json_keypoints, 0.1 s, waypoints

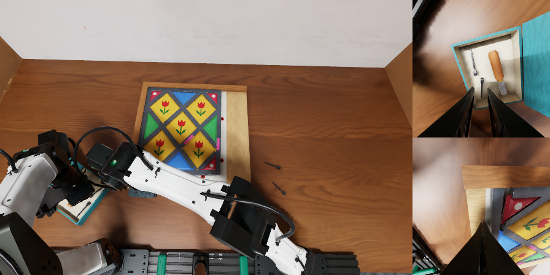R 220 153 94, 17 -1 -98, 98 -3 17, 0. L 185 359 61, -10 10 -99, 71 71 0, 20. Camera 48 -1 751, 43 -1 -90, 1 -100 2
{"right": {"points": [199.3, 154.5, 212.1, 210.4, 153.4, 92.2, 230.1, 152.9, 95.7]}, "left": {"points": [196.6, 347.4, 180.1, 198.9, 373.3, 61.3, 170.7, 345.1, 61.3]}}

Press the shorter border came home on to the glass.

{"right": {"points": [206.7, 154.2, 211.7, 217.0, 153.1, 91.7, 237.3, 152.6, 95.2]}, "left": {"points": [195.7, 347.3, 180.5, 198.2, 373.0, 61.6, 170.1, 344.3, 61.6]}}
